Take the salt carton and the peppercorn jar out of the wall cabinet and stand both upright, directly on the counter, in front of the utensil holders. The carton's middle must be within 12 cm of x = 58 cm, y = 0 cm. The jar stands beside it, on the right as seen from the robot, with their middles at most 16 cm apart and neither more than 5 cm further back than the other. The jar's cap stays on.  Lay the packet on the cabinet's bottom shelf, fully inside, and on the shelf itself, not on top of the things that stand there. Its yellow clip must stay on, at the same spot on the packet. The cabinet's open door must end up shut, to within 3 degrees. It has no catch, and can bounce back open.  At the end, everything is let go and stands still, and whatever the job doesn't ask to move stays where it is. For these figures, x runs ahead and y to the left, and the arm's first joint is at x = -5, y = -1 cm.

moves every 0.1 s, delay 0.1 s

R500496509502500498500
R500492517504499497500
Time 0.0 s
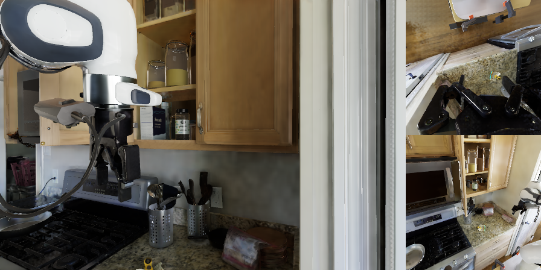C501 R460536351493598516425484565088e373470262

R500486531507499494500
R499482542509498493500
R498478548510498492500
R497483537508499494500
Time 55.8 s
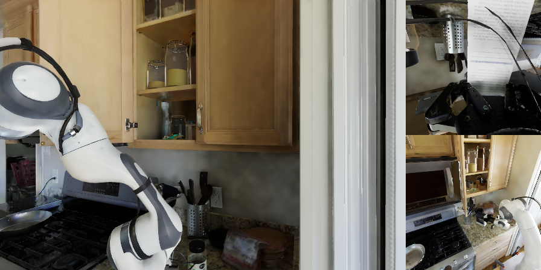C501 R465592451496500600400500496064e411490355

R498501498
R498499499
R499498500
hold
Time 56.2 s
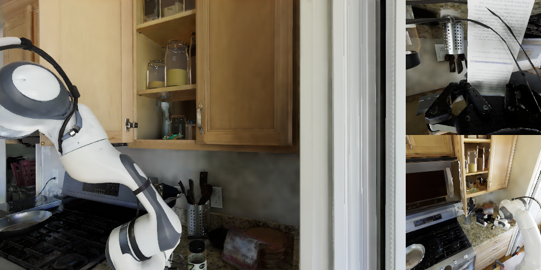C501 R464592450496500600400500496064e411490355

hold
hold
hold
hold
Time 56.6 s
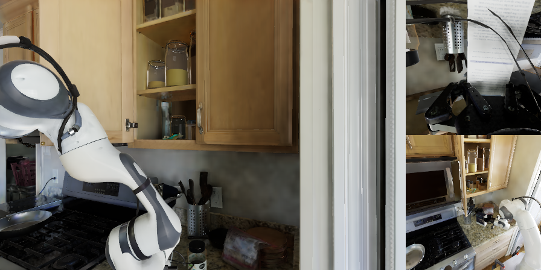C501 R464592450496500600400499496064e411489355

hold
R499505500
R499509500
R500516499
R501523497e497519517
R502526492e497522519
R503527488
R504526484
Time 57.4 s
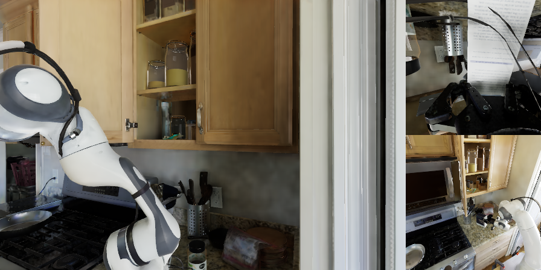C501 R463596448496500600400499496064e411491356

R505523483
R506520482
R506518481e495519515
R506515483e493519515
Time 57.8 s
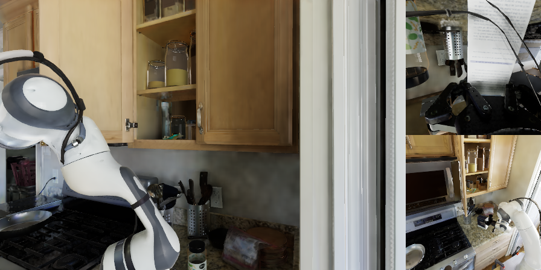C501 R463601443495501600400498495064e412495359

R506514486
R504511492
R503511496
R503510497
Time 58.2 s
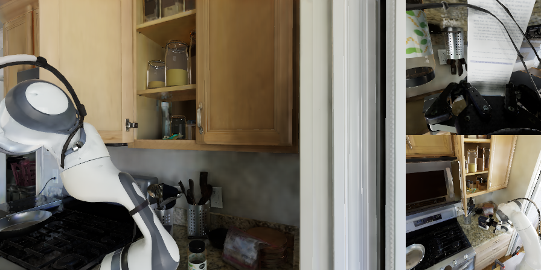C501 R464603440495499600400499495064e411497361

R503510497
R503510497499501499524
R504510497499501499524
R503510498499500499524
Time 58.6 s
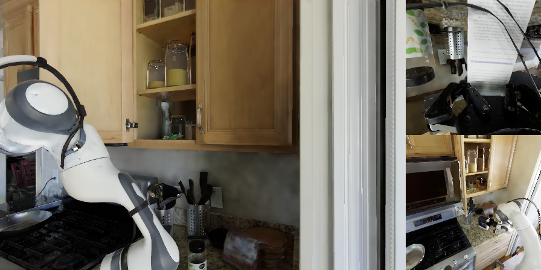C501 R464602439496499600400499496068e411498361

R503511498498500499517
R501513499497500500508
R500513500
R499511501
